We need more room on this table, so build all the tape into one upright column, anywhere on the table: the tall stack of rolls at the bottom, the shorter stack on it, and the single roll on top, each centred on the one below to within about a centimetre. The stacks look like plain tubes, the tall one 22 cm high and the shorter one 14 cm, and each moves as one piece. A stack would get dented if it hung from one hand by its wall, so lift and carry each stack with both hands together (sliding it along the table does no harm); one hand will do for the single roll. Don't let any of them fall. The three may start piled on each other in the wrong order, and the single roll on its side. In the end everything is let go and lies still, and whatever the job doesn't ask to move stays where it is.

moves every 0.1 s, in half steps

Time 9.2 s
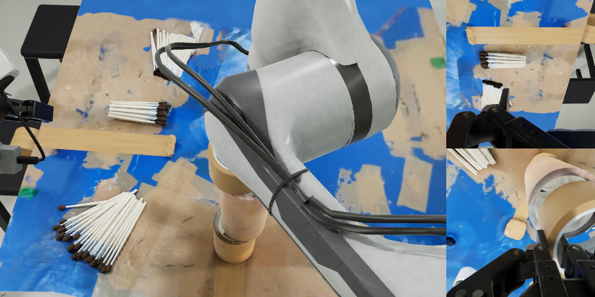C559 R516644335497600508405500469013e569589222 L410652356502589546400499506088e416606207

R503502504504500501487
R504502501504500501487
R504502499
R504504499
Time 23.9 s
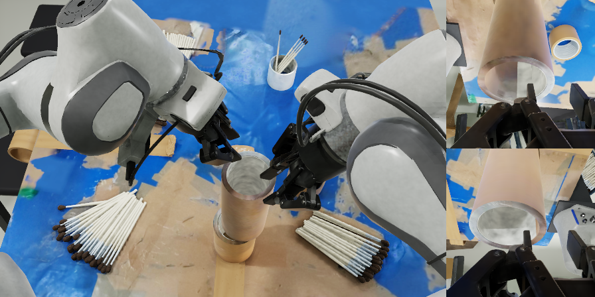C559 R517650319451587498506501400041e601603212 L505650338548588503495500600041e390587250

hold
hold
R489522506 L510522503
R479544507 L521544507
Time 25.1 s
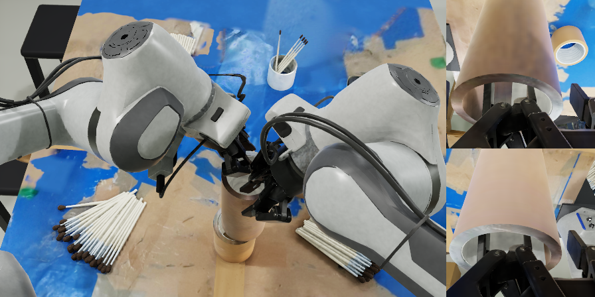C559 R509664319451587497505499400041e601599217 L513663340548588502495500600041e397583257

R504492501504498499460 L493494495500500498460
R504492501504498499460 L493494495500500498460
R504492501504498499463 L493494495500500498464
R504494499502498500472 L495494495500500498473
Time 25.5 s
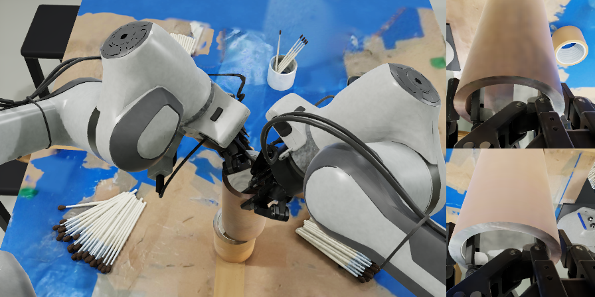C559 R509664320451587497504499400017e601599217 L513663340548588502495500600016e397583257

R504494499502498500482 L495494495502500498483
R504494497502496498485 L493494495502500498485
R504494497502496498485 L493494495502500498485
R504494497502496500485 L495494497502500498485
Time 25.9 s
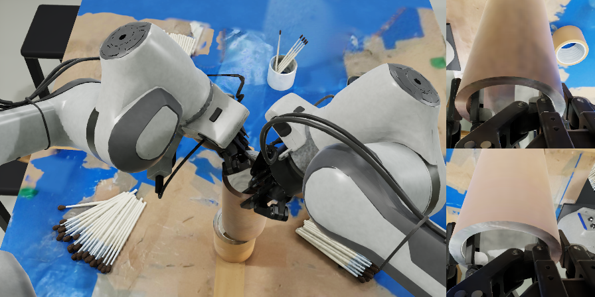C559 R509663319451587497504500400015e601599217 L512663340548588502495500600015e397583257

R504496499 L495494497
R506496499 L497496496
R506498499
R506500501
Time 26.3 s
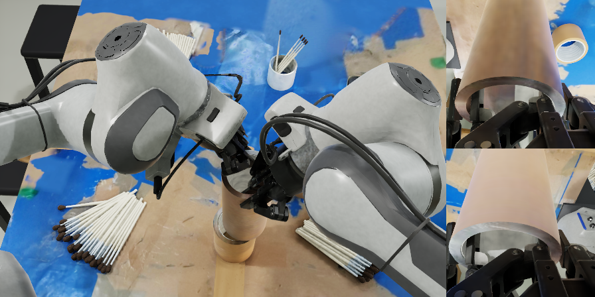C559 R509663319451587497505500400015e601599217 L512662339549587503494500600015e396584256

R506468501 L498470498
R504436501 L498438498
R499428506 L490428503
R489430512 L483432510
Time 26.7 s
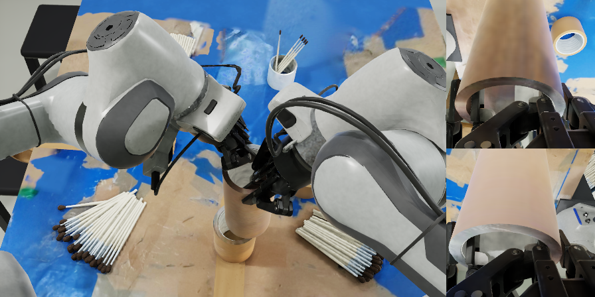C559 R509656319451587497507500400015e600599217 L512655339551586503494500600015e394585255

R466454529 L459456528499500506490
R444476546 L437478543499500508490
R440492549497506496490 L432494548497500510490
R426502561495506497490 L417504558499500510490
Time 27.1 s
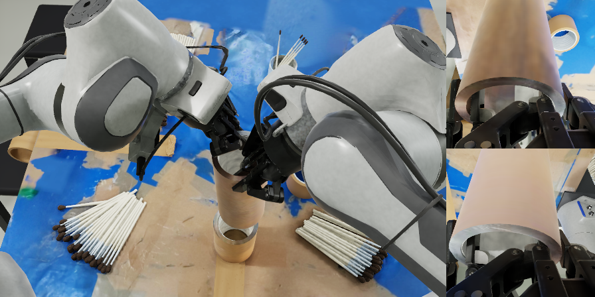C559 R504650322450587497508502400015e597595220 L507650343552585503494500600015e392586253

R416506566497506496490 L410508565499500510490
R411508569497506496490 L404510568499502510490
R407516571497506496490 L401516570499502510490
R405522572497506496490 L399522570499502510490
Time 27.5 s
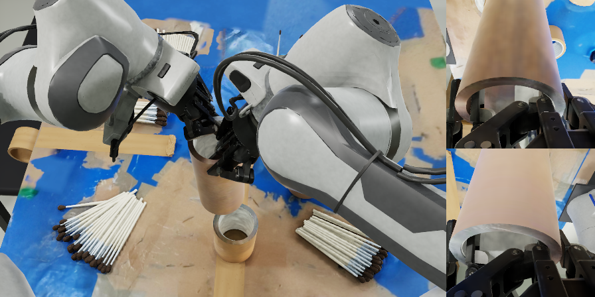C559 R493651330451587497509502400015e591588231 L497651350552585503494500600015e390586253

R409526569497506496490 L400526568499502510490
R414542564496508499490 L408544563499502510490
R422558561498508498490 L415560560500502512490
R442556548498508498490 L434556547500502512490
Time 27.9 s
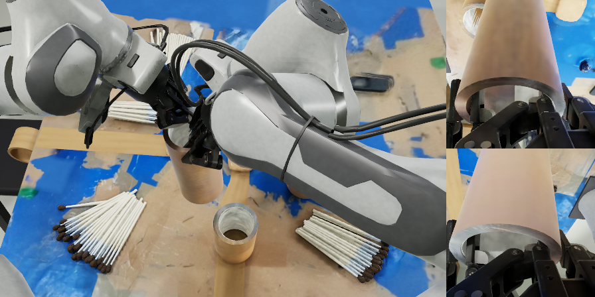C559 R482655337451587497509501400015e583583242 L486655358553585503494500600015e390586253

R457572538498508498490 L449572537500502512490
R468586533500506498490 L460584532499502510490
R474598530500506498490 L466596529501500510490
R479610525500506498490 L471608524501500510490
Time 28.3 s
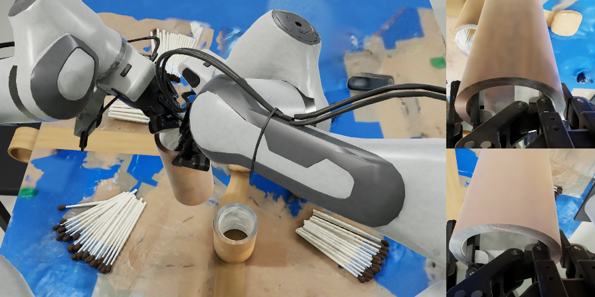C559 R478665341451587495509500400015e578581250 L481665361551586503494500600015e391585256

R485616520502508498490 L478612519499500508490
R490616517502508498490 L484612514499502506490
R496614515502508498490 L491612511499502506490
R500608512502508498490 L495604509
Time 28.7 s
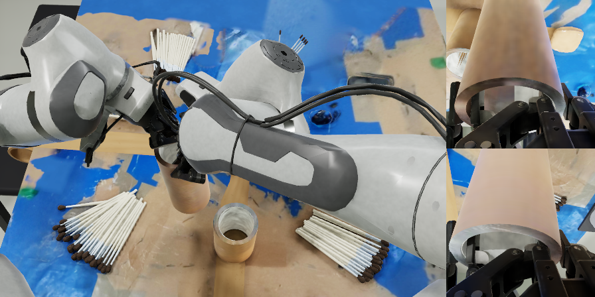C559 R476680341451587494509499400015e573580256 L479680362550586504494499600015e394584260

R502598512504508497490 L495594509
R502584512504508497490 L497582508
R502562512504508497490 L497558508
R502554512504508497490 L497550508
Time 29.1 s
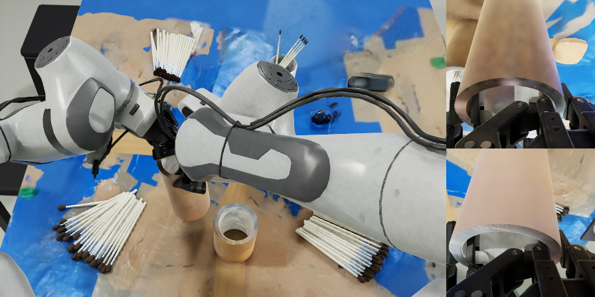C559 R476689341451587494509498400015e569579260 L479690362550587503494500600015e397583265

R502548514504508497490 L497544508
R504542512504508497490 L499538508
R504540512504508497490 L499536508
R504540512504508497490 L499534506
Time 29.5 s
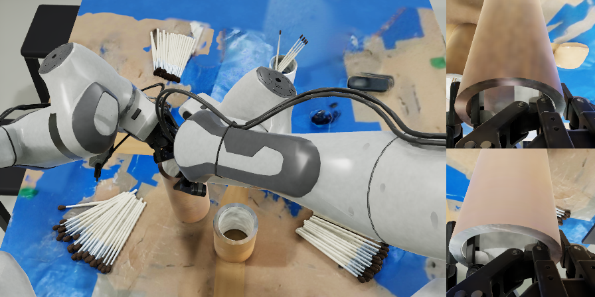C559 R476693342451587494509498400015e568579262 L479693362550587503494500600015e398582267

R503534510506508497490 L499530506
R503534510506508497490 L499530506
R503532510506508497490 L499528506
R503532510504508497490 L499528506
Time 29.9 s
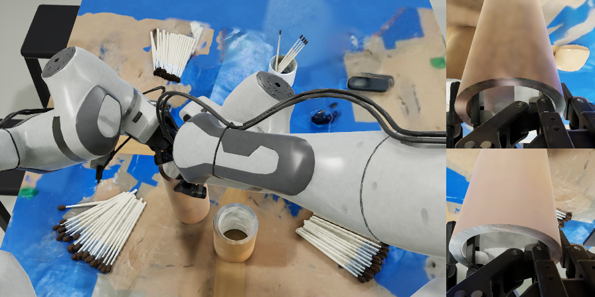C559 R476695342451587494509498400015e567580263 L479695362550587503494499600015e399582268

R503532510504508497490 L499528506
R503530510504508497490 L499526506
R503528510506508497490 L497524506
R503524510506508497490 L499520506
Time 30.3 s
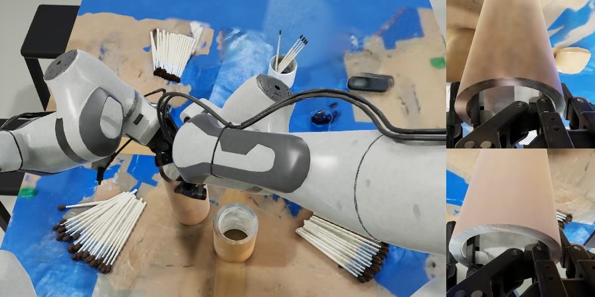C559 R476697342451587494509498400015e566580264 L479697362549587503494500600015e400582270

R503522510506508497490 L499516504
R503520510506506497490 L499514504
R505518509504506497490 L499514504
R505518509504506497490 L499514504
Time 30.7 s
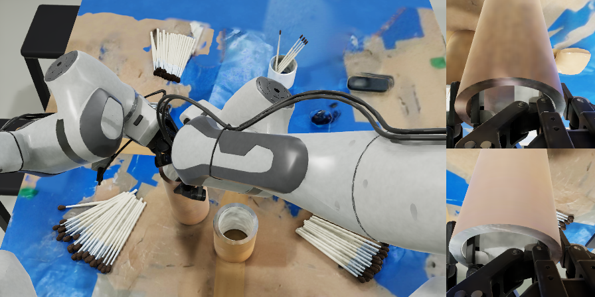C559 R475698342451587495508499400015e565580265 L479698362549587503495499600015e401582270

R505514507504506497490 L499512504
R507512507504504497490 L499508504
R507506507 L499504504
R505502509 L499500504
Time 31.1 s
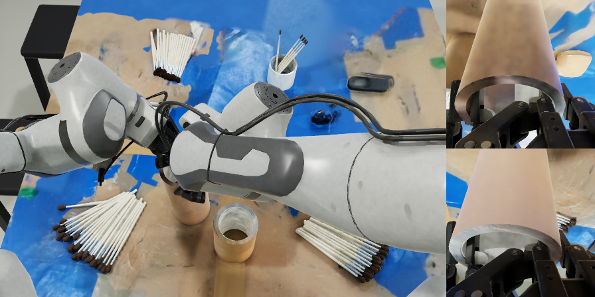C559 R475699342451587497507500400015e565580266 L479699362548587503495499600015e401582271

R505500509 L499500504
R503500504500502500525 L498500502498500500526
R500500500500500500525 L500500498498500500526
R500500498500500500525 L500500498498500500525
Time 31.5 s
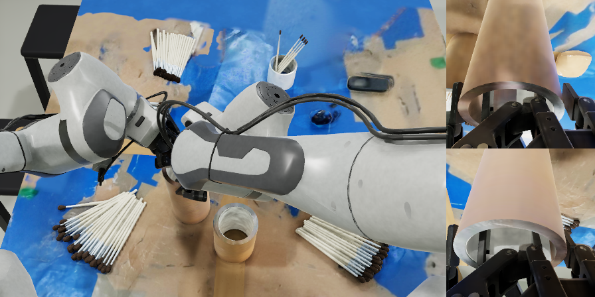C559 R476700344451587498506501400029e565580266 L479699362548587503495499600030e401582271

R492498489498498500516 L500500498498500500516
R508468487498496500507 L484472498498500500506
R524440487 L465442497
R534420485 L459422494
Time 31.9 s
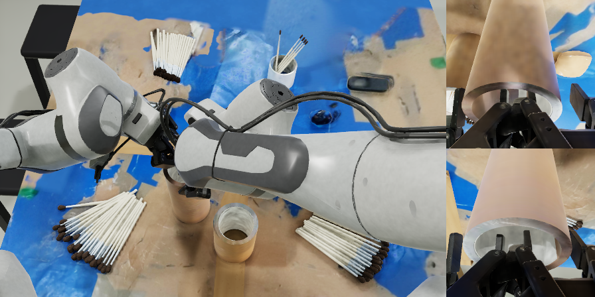C559 R478697345451587499506503400041e567580265 L477697363548587502496501600041e400582269

R539406478494496501500 L460410489
R546412469494498503500 L487418465500498502500
R552422467494498503500 L512430442501498506500
R559442462494498503500 L534450423501498508500
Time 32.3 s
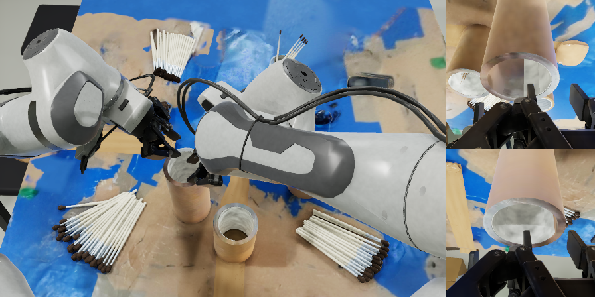C559 R484687347449586500506503400041e574580258 L476685360549587501496501600040e394584261

R565456457492498501500 L540466412501496510500
R565466457492498499500 L538478408501496510500
R567474456494496499500 L536488408501496510500
R567478458494496501500 L534492409501496510500
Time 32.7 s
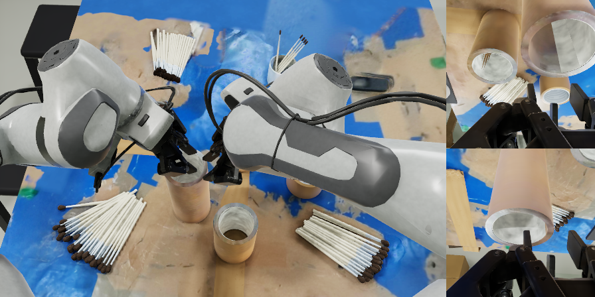C559 R492683345447585500504502400041e580581251 L485681347547588500497501600040e391586254

R561484459494494501500 L529496417503496510500
R561496459496494501500 L529508417503496510500
R561508459496494501500 L531520419503494510500
R551510461496492501500 L527522434503494508500
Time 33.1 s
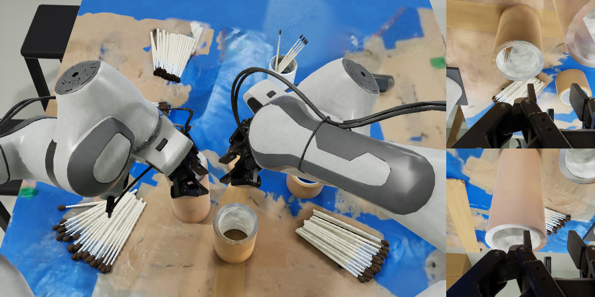C559 R500683344445584500503502400041e585582247 L491682336543590499497502600040e389587249

R551522461496492501500 L531534435505494507500
R549530463496492501500 L536542437505494505500
R550538465496494503500 L539550434505494505500
R546548469496494503500 L540562436503494504500
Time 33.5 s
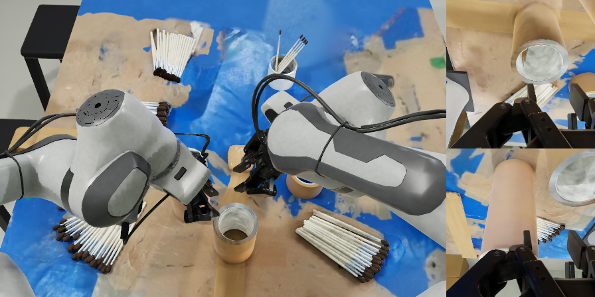C559 R508689342445583498504501400041e587582246 L496687326541591500497501600040e389587249

R541548472499496504500 L535566445503494504500
R529546478499496506500 L528566456503494504500
R522540481499496506500 L523560464503494506500
R510526484 L517542477503494504500e536484511
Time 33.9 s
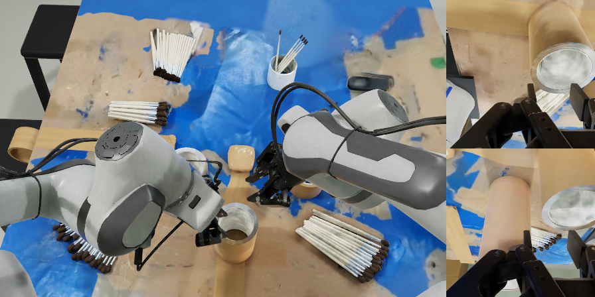C559 R514697340443582498504500400041e588583247 L500695319539592500497501600040e392586253

R498524486 L514536486503496504500
R490522489 L511534492503496504500
R486522488 L510534497
R484522488 L508534497
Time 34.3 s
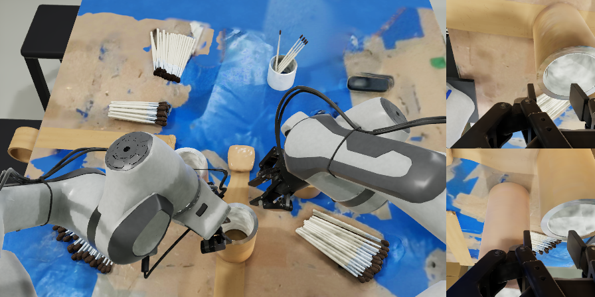C559 R515701339442582498504501400041e587582249 L501699318538592500495502600040e395584254

R484520490 L507532495
R484518490 L507530495
R486516490499496504500 L507528495
R486514490 L505526495
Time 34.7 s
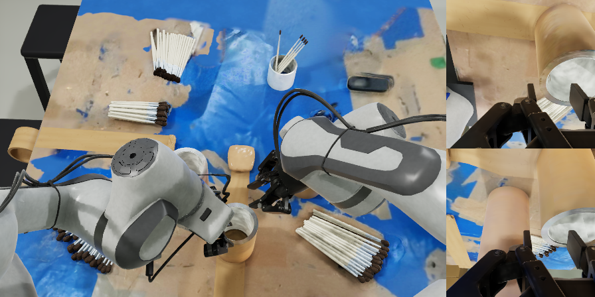C559 R515704339442582498504501400041e586582252 L502702317538593500495502600040e398583257

R486508490e483496508 L504522497
R486502490e484496502 L502516498
R485498492 L500512500
R489496491 L500508500
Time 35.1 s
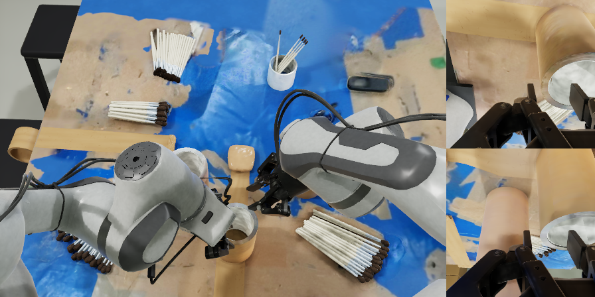C559 R514705339441581498504501400041e585581253 L503704317537593500495502600040e400582258

R489494493 L500506500
R491494495 L500506500
R491494495 L500506498
R493496495 L500506498
